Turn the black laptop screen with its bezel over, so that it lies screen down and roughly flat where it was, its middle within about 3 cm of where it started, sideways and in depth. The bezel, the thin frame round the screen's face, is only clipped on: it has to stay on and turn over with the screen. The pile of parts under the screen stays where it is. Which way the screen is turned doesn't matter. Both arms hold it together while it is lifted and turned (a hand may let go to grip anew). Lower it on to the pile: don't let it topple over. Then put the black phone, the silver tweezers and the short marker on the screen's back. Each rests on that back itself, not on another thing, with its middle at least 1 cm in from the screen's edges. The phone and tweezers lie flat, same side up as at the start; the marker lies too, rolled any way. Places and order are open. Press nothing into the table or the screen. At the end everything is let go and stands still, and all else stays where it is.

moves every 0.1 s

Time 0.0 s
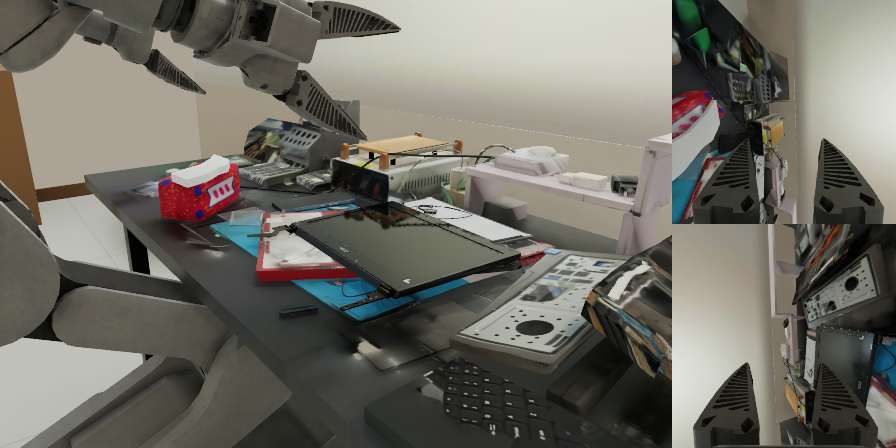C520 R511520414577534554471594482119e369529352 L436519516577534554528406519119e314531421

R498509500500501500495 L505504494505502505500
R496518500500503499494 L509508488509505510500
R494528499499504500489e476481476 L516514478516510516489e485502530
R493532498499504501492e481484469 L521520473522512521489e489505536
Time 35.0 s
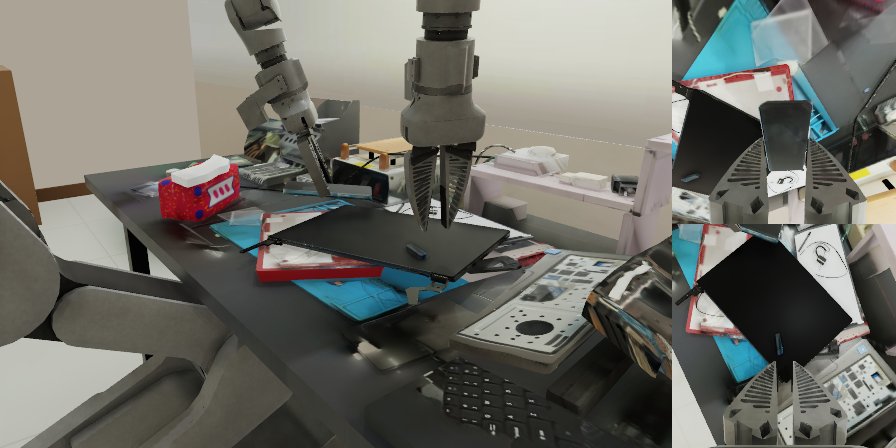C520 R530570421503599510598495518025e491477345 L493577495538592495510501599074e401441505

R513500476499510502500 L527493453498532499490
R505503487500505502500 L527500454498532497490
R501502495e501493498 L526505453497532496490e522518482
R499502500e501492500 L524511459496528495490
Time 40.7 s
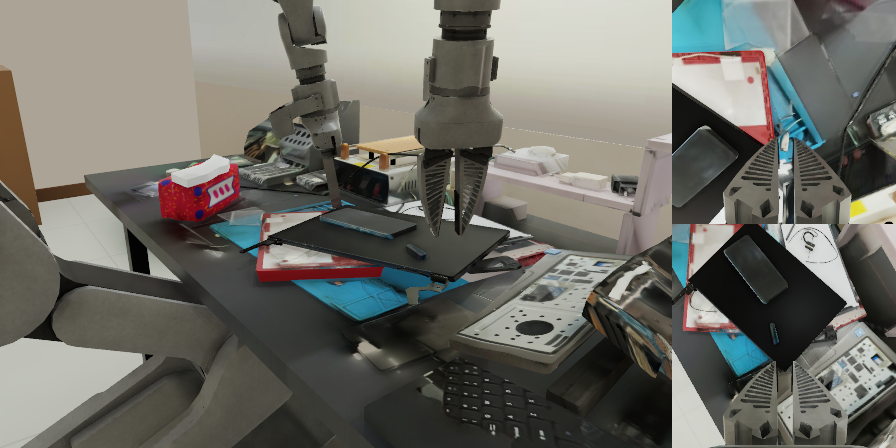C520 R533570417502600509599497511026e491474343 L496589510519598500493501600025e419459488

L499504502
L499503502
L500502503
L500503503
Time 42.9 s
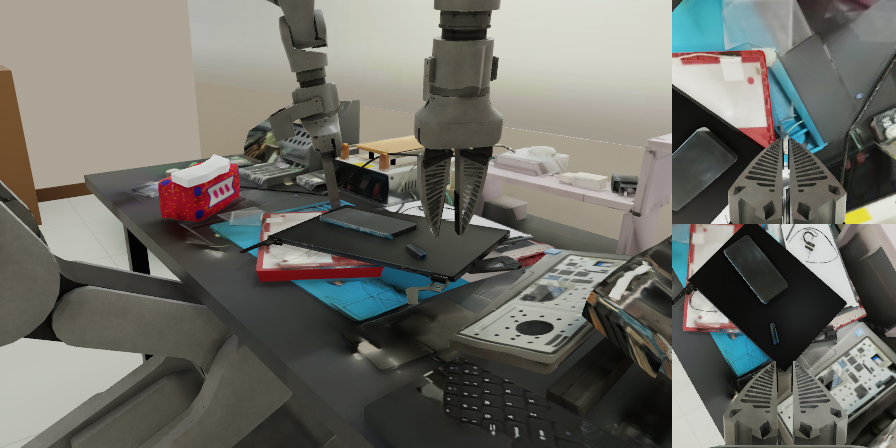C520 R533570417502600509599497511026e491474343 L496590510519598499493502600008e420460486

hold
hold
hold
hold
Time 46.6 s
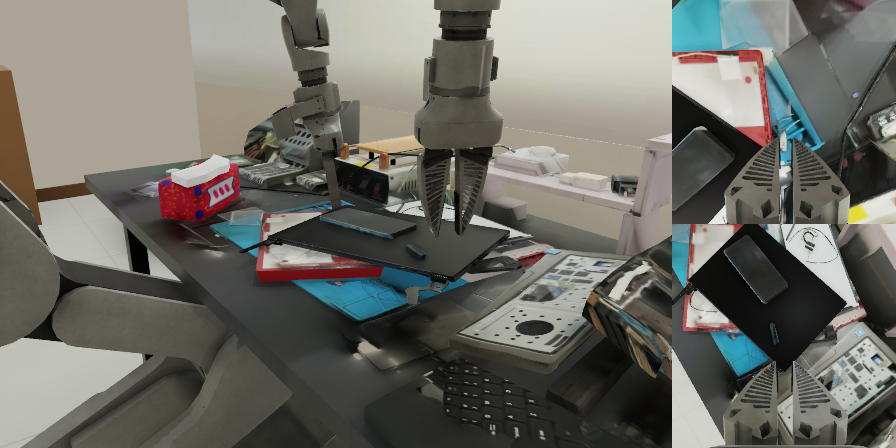C520 R533570417502600509599497511026e491474343 L496590511518598500493502600020e421462484

L499499506
L501498506
L501498506
L502498505
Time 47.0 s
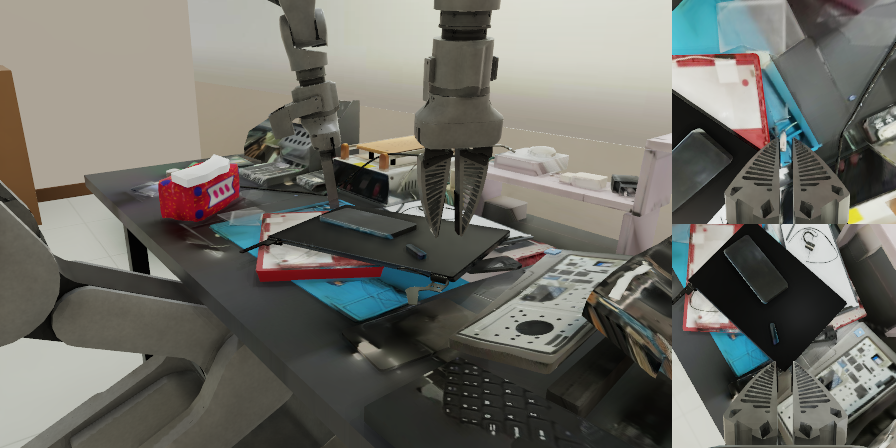C520 R533570417502600509599497511026e491474343 L495590512518598500493502600020e421461485

L502498504
L503498503
L503498502
L500500500500500500500
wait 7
L500498500
L500496500
L502497498500500500507
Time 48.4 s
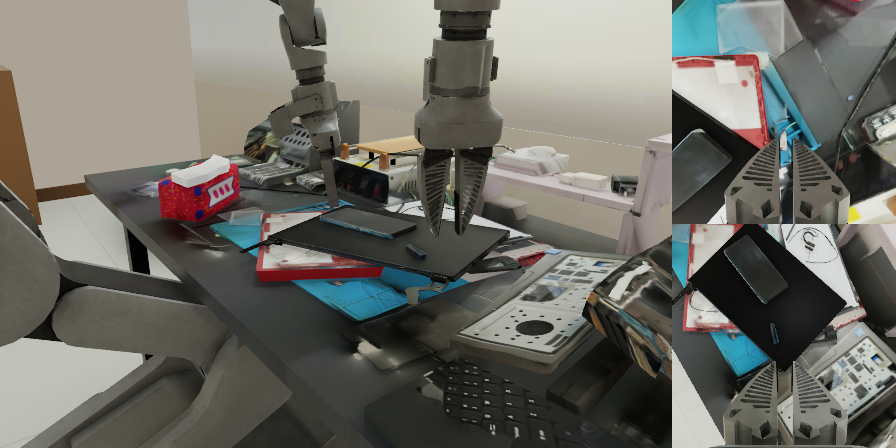C520 R533570417502600509599497511026e491474343 L495590512518598500493502600022e420461485

L503499495500500500507
L501501495
L499501497
hold
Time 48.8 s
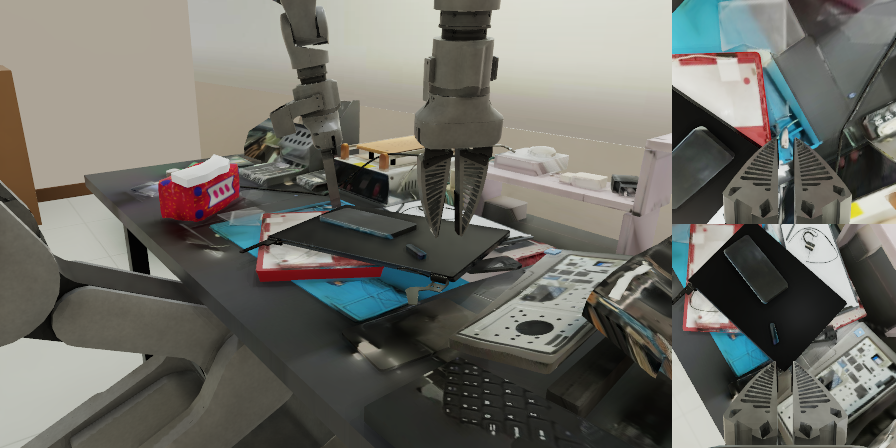C520 R533570417502600509599497511026e491474343 L496589512518598500493502600026e421461485

hold
L499502499
L499502499
L499503499
L500503500
L500502500
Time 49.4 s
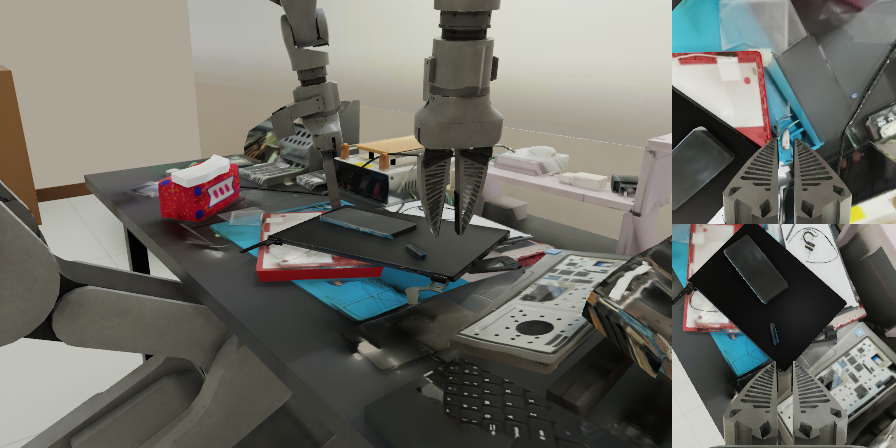C520 R533570417502600509599497511026e491474343 L496590511518598499493502600026e421462484

L499502500
L499502501
L499503501
L499503501
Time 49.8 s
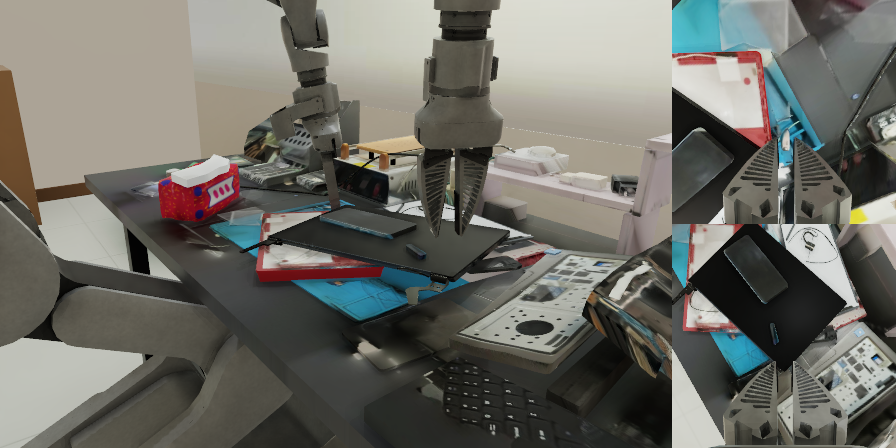C520 R533570417502600509599497511026e491474343 L496591511518598499493502600026e421462484

L500502500
L500502501
hold
L501502501
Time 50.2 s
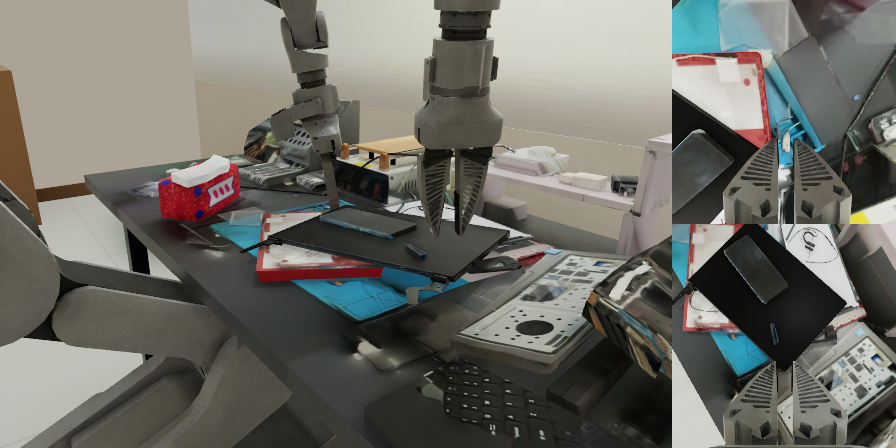C520 R533570417502600509599497511026e491474343 L496591511517598499493502600026e421462484

L501502501
L500500500
hold
L500499500
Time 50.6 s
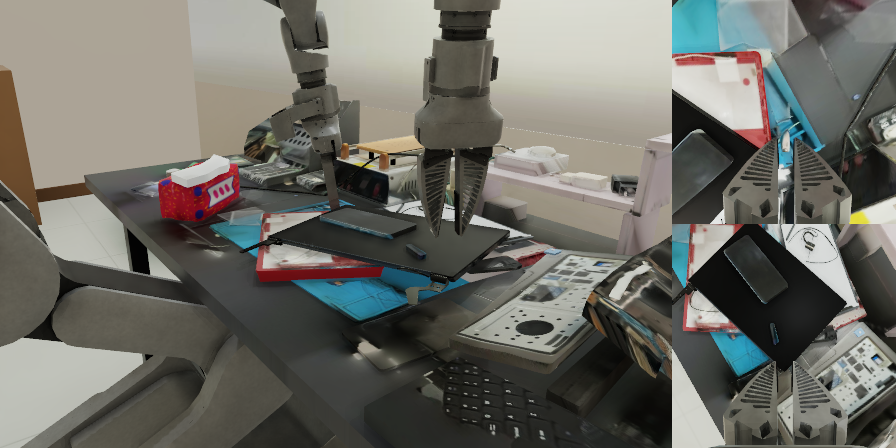C520 R533570417502600509599497511026e491474343 L496591511517598500493502600026e421462484

L501498500
L502498501
L502498501
hold
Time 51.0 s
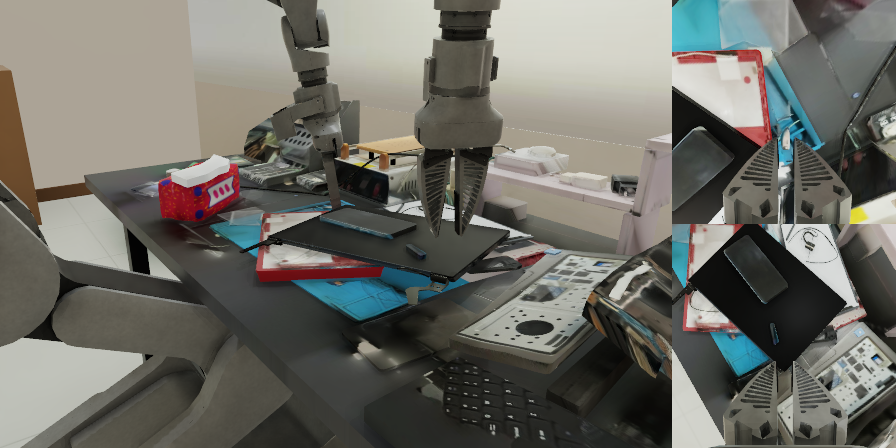C520 R533570417502600509599497511026e491474343 L496591511518598499493502600026e421462484

hold
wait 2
L499502500502500500500
L500504500
L502501499e502503496
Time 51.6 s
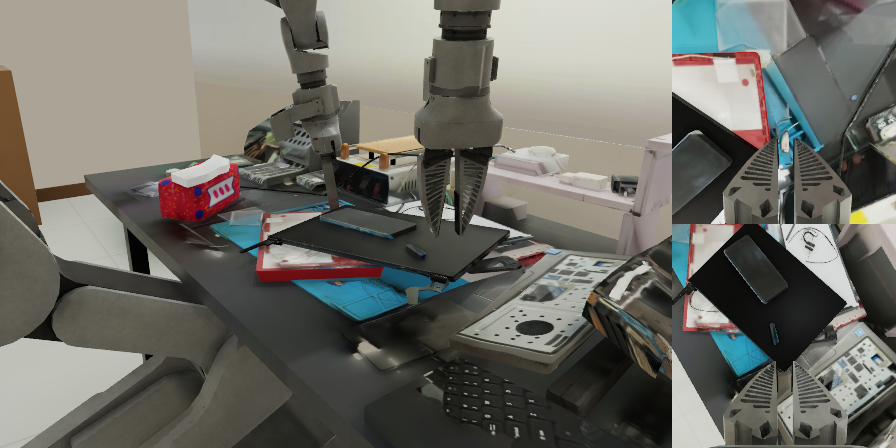C520 R533570417502600509599497511026e491474343 L495591511517599501493500600026e421462484

L502501499
L503497500
L503495499
L502496499e500505499
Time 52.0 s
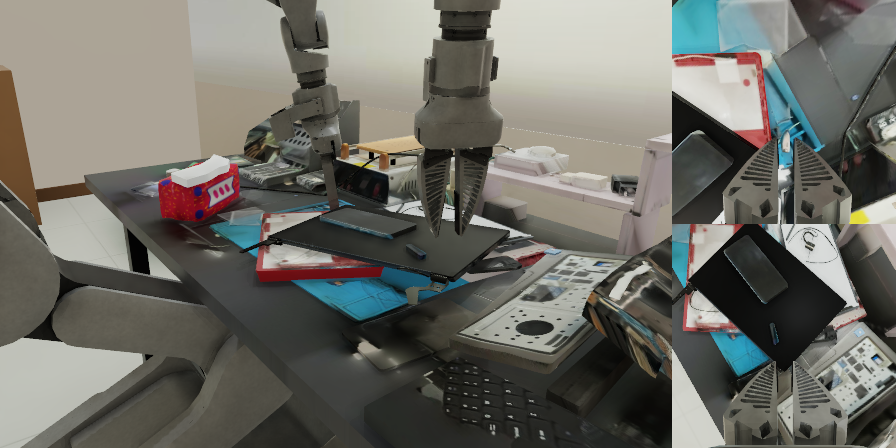C520 R533570417502600509599497511026e491474343 L495591511517599501493500600026e421461483

L500500500
L500500500500500500500
L501498500
hold
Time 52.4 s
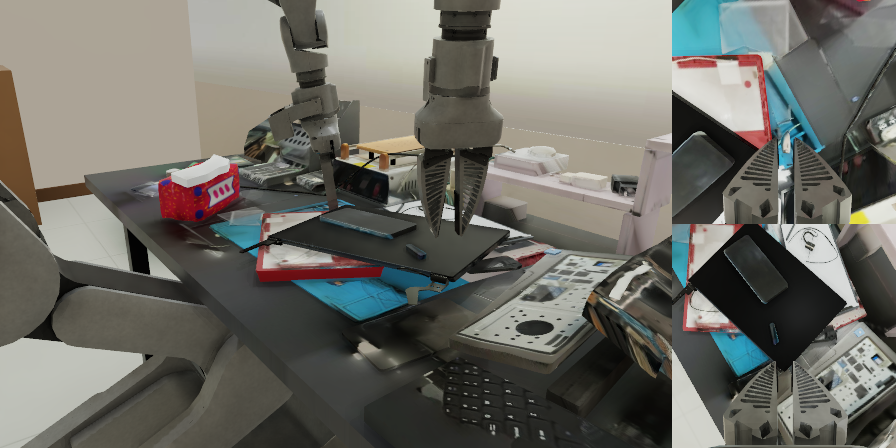C520 R533570417502600509599497511026e491474343 L495591511517599501493500600026e421461483

hold
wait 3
L502499500500501499500
L503499500
L506498502501501497500
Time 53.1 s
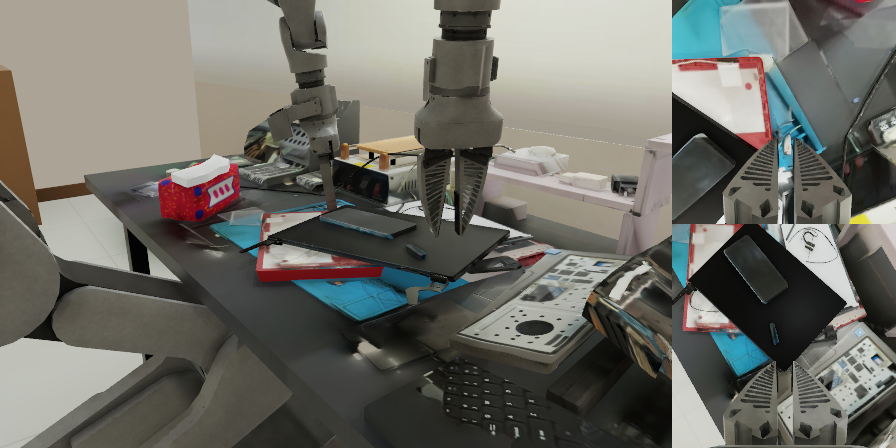C520 R533570417502600509599497511026e491474343 L494591510517599501494500600026e421460484

L507498502501502496500e495493511
L500500500500500500500
L500500500500500500500
L499501498
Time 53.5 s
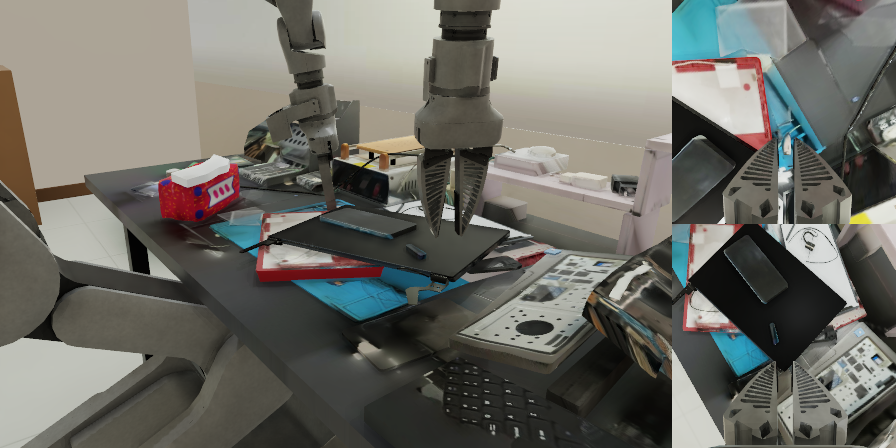C520 R533570417502600509599497511026e491474343 L494591510517598501495500600027e420459485

hold
hold
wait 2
L503498501
L505497501
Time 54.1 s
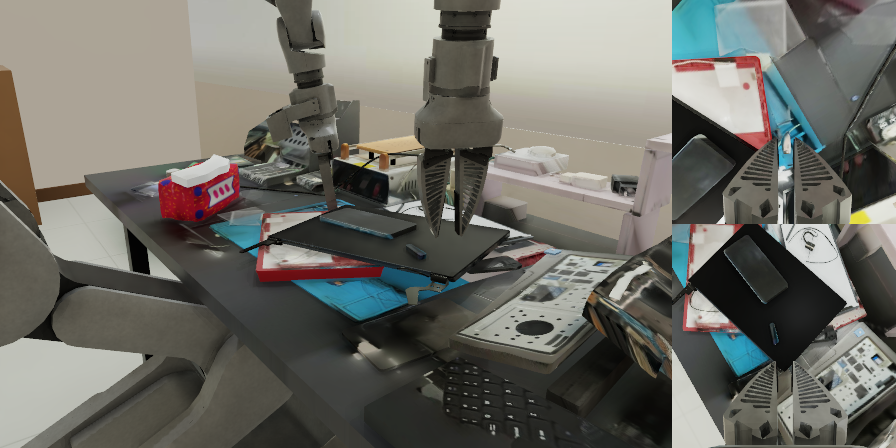C520 R533570417502600509599497511026e491474343 L495591511518598501495500600027e420459485

L507498501
L507501501
L504503500
L501504498
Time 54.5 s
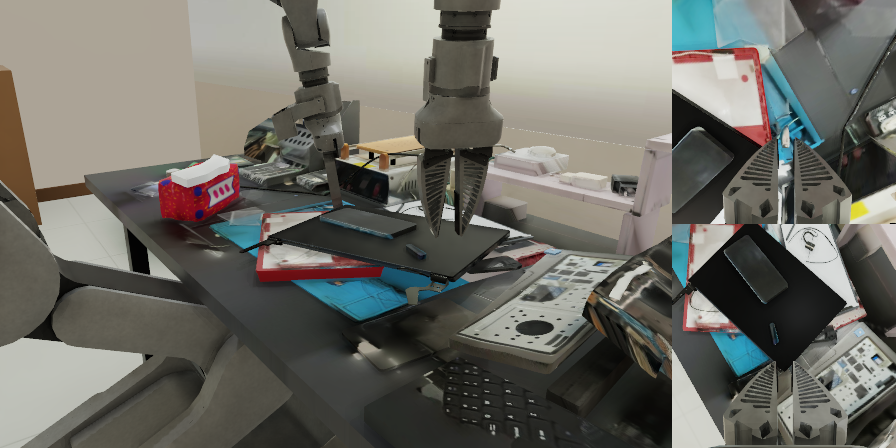C520 R533570417502600509599497511026e491474343 L497591511518598501495500600027e422462482

L500503499
hold
hold
hold
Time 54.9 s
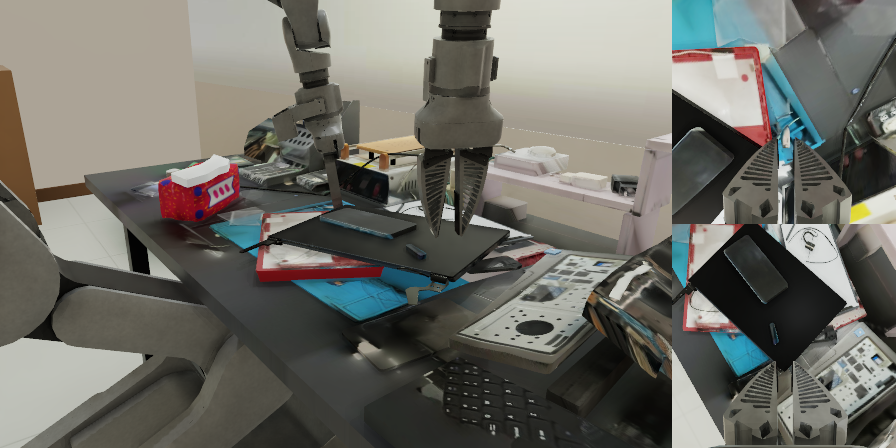C520 R533570417502600509599497511026e491474343 L497591511518598501495500600027e422462481

hold
L499501500
L500502500
L500501501500500500482
L500500500500500500482
L500500500500500500493
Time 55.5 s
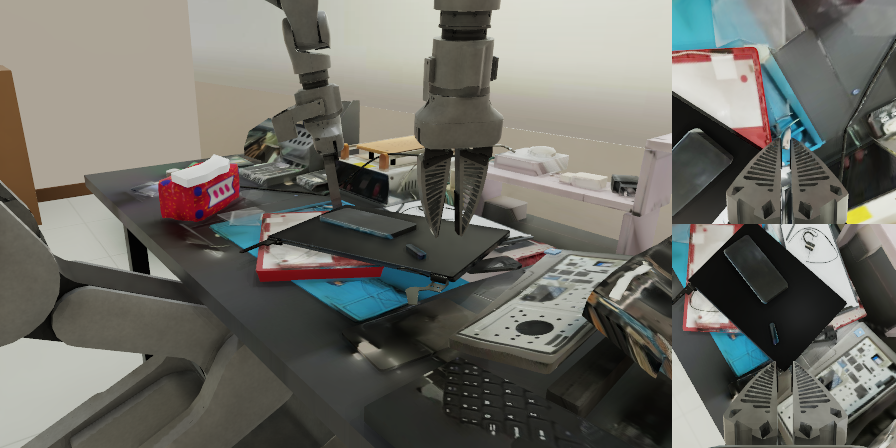C520 R533570417502600509599497511026e491474343 L497591511518598501495500600015e423463481

L500500500500500500495
L500500500500500500495
L500500500500500500495
L500500500500500500504
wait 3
L499486496500502500500
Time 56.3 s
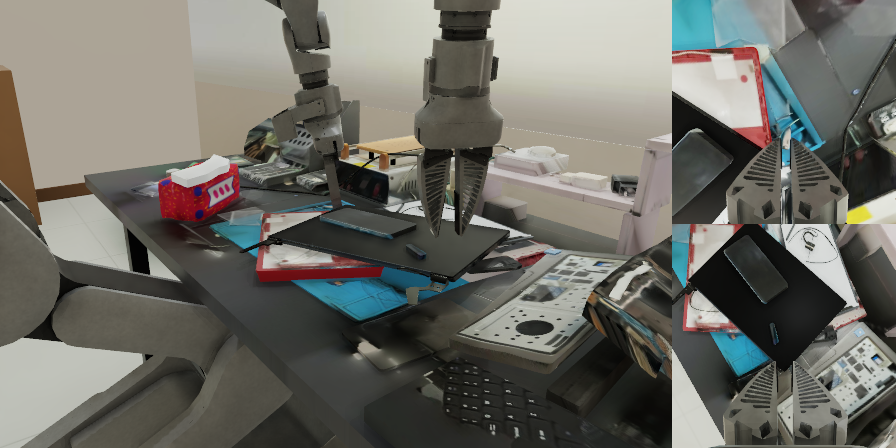C520 R533570417502600509599497511026e491474343 L496591511518598501496500600015e422461482

L498472491500503500500
L499462473499509499500
L496461457499516498500
L497469445499519497500
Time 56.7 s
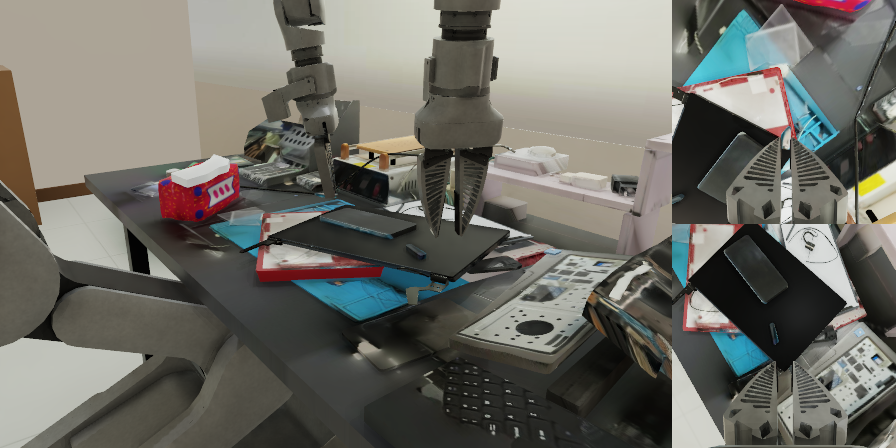C520 R533570417502600509599497511026e491474343 L493580496517598496513502599015e418447488

L497478441499519497500
L496490438499519497500
L496498437498520496500
L497507442498519496500
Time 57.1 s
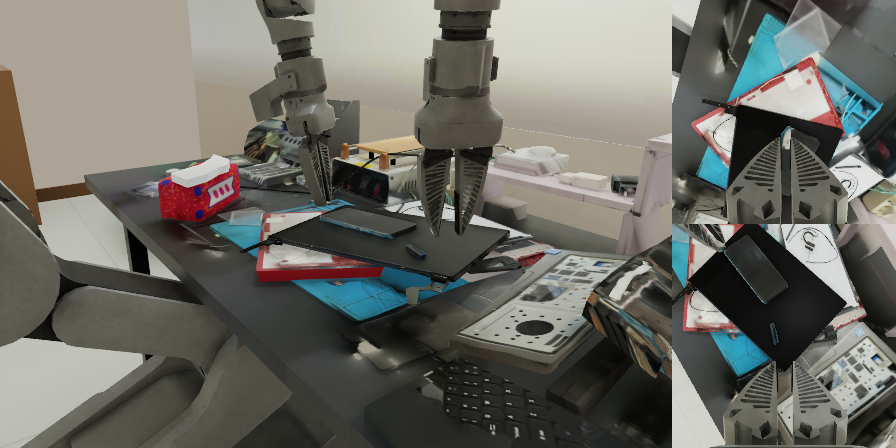C520 R533570417502600509599497511026e491474343 L490577472519598490539502592015e415439488

L497513445498518497500
L498516462499512498500
L498518477499507499500
L501511490499503499500
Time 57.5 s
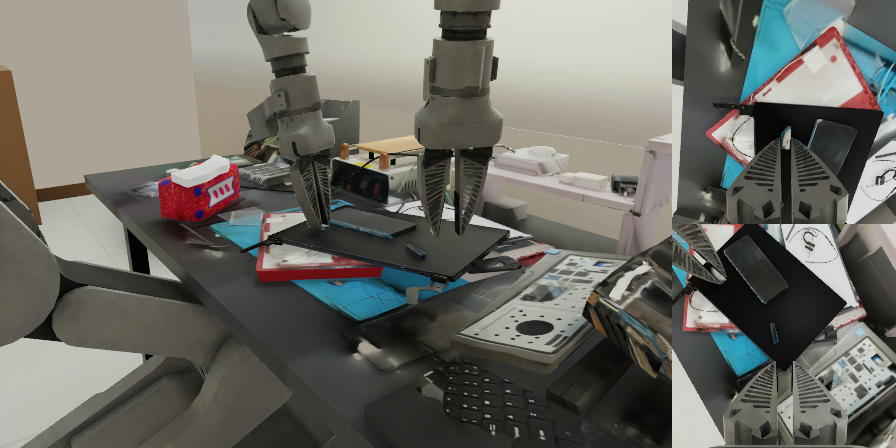C520 R533570417502600509599497511026e491474343 L489583460519597486553502585015e417441486

L500504495
L501500498
L502500498
L502500498
L501500498
hold
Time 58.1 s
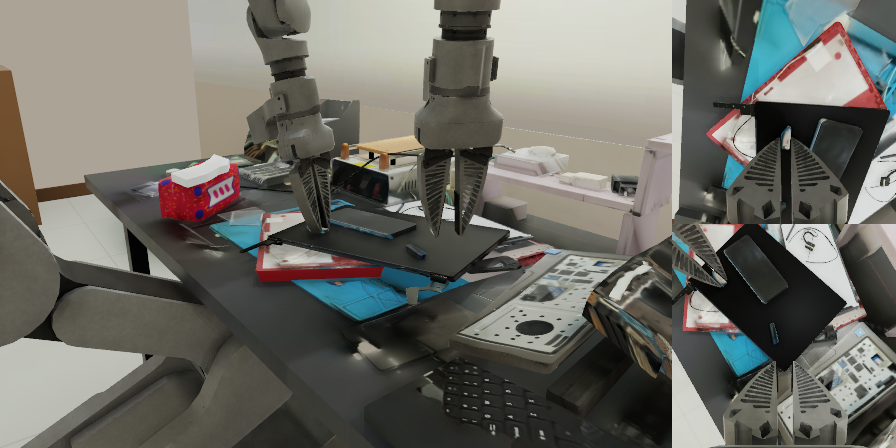C520 R533570417502600509599497511026e491474343 L490584459519597485553503585015e418442486

hold
hold
L500499500500500500515
L500499500500500500515
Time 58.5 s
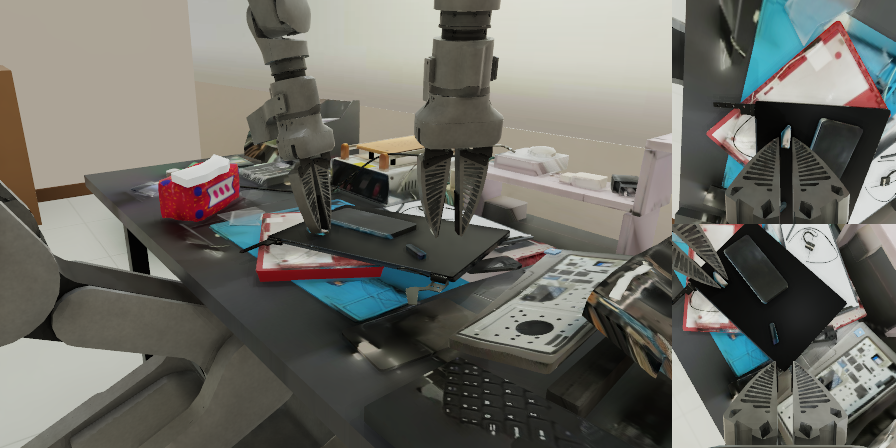C520 R533570417502600509599497511026e491474343 L490584459519597485553503585023e417442486

L500497500500500500509
L500496500
L501486501
L500476501
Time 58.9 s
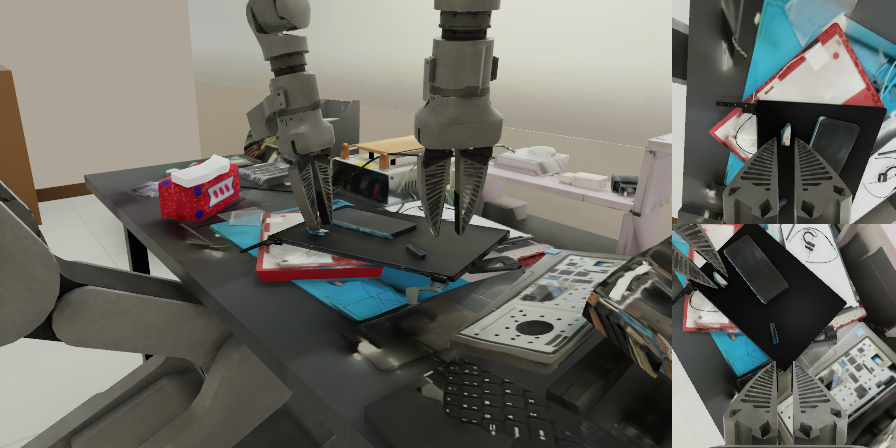C520 R533570417502600509599497511026e491474343 L490581459519597485554503584027e417440486

L499465502
L497460503
L498465504
L498473504
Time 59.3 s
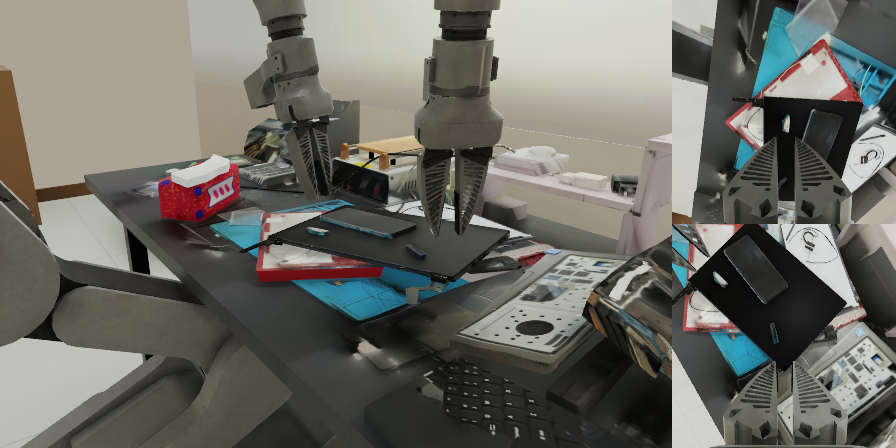C520 R533570417502600509599497511026e491474343 L489568459520597485554503584028e413431487

L499485502
L499494501
L498498500
L499498500
hold
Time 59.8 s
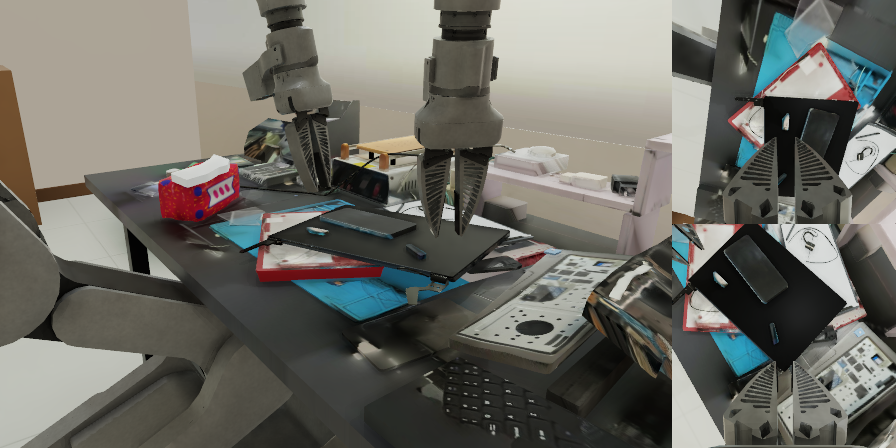C520 R533570417502600509599497511026e491474343 L489566460520597485553502584028e412430487

L499498500
hold
hold
hold
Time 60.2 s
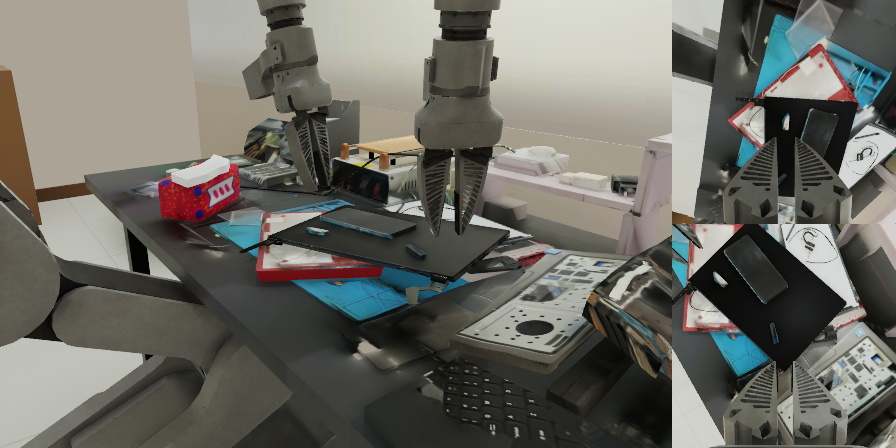C520 R533570417502600509599497511026e491474343 L489565460519597485553503585028e412429487

hold
hold
hold
hold
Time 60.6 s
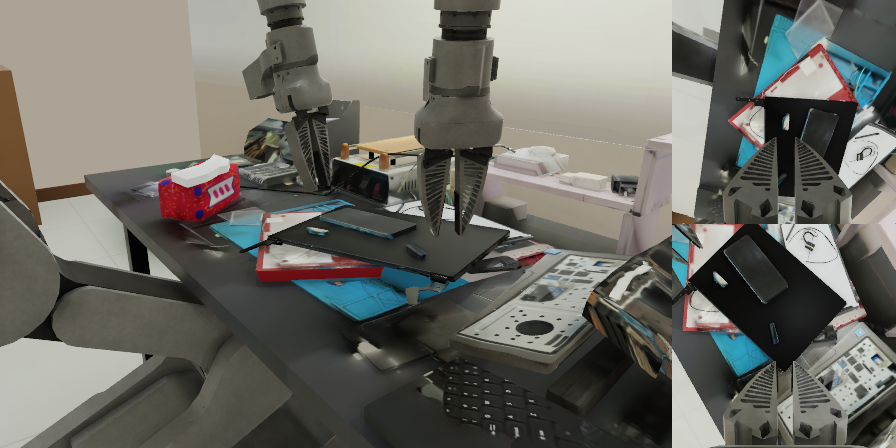C520 R533570417502600509599497511026e491474343 L489565460519597485553503585028e412429487

hold
hold
hold
hold
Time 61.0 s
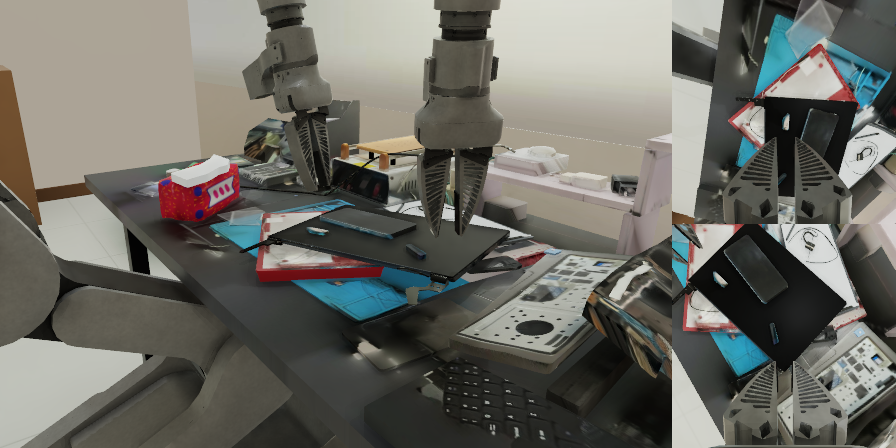C520 R533570417502600509599497511026e491474343 L489565460519597485553503585028e412429487

hold
hold
hold
hold
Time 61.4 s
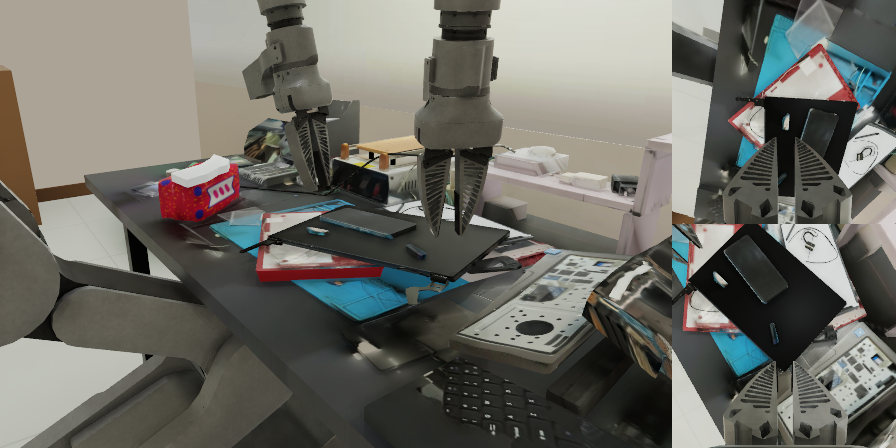C520 R533570417502600509599497511026e491474343 L489565460519597485553503585028e412429487

done
